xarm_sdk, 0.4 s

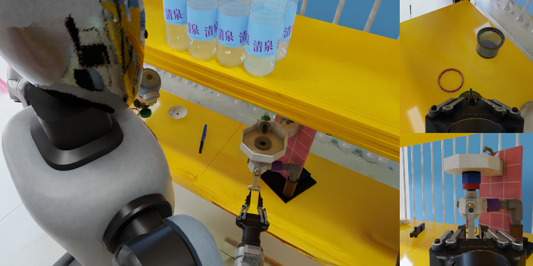R 393 -37 122, 75 66 0, 66 -75 0, 24. L 354 585 53, 15 54 -83, 97 -24 2, 4. Camera -61 -361 924, 42 56 -71, 80 -60 0
right.set_servo_cartesian([393.5, -37.5, 121.5, -26.8, -89.7, -111.5])
right.set_gripper_position(194)
left.set_servo_cartesian([354.0, 585.0, 52.9, 178.7, -33.7, 76.9])
left.set_gripper_position(30)

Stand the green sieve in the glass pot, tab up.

right.set_servo_cartesian([393.6, -37.6, 121.6, -26.2, -89.7, -112.1])
right.set_gripper_position(196)
left.set_servo_cartesian([445.3, 615.6, 80.6, 178.0, -34.2, 70.6])
left.set_gripper_position(0)
